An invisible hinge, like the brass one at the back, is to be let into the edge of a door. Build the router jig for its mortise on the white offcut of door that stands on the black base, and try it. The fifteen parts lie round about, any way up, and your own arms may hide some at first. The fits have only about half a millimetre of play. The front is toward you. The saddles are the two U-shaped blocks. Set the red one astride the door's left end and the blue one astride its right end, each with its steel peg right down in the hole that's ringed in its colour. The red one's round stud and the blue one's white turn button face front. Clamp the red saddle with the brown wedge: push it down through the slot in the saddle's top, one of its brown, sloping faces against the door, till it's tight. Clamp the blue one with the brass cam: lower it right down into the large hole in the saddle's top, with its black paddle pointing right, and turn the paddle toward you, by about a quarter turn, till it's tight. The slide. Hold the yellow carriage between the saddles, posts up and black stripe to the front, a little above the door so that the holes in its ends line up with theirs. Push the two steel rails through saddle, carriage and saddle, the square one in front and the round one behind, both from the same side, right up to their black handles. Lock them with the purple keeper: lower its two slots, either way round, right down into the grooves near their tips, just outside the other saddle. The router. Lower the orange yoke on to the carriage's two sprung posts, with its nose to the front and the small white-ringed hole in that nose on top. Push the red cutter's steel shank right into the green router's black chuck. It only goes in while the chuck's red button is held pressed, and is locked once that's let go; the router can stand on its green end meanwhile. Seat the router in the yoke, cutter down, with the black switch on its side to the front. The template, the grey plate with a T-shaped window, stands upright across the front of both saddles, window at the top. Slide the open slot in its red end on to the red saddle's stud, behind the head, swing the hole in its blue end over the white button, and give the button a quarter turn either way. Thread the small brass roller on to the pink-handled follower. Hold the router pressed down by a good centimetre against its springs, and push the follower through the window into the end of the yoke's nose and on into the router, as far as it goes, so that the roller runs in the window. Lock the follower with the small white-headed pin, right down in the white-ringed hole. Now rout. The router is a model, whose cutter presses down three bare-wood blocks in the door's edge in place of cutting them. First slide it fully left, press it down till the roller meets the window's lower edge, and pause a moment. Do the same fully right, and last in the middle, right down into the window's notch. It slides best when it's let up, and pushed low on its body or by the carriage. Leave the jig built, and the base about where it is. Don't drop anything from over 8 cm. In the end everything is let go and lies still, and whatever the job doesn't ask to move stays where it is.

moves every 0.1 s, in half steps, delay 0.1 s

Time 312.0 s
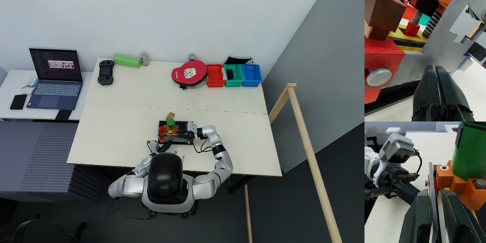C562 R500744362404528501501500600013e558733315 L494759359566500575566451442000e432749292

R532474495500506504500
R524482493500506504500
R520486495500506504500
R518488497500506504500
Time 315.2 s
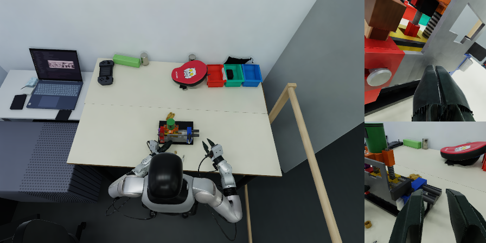C562 R538743354453506588588498547024e562737266 L494759359566500575565451442000e432749292

R476540497504540504500
R466544498504538504500
R448552500502522500500e430540495
R438554503500508498500e442534505
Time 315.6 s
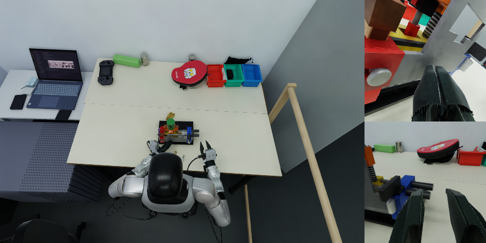C562 R536749355478501597597501522024e551744263 L494759359566500575565451442000e432749292

R438554503
R442544501
R456532498
R460524496
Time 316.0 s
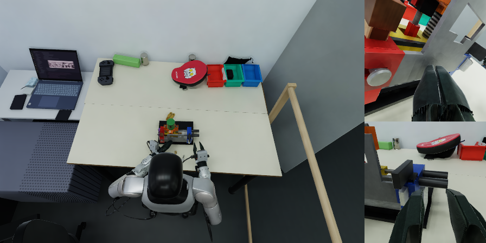C562 R529756356481502598598499519024e544749264 L494759359566500575565451442000e432749292

R464522496
R464520496
R466518496
R466514494
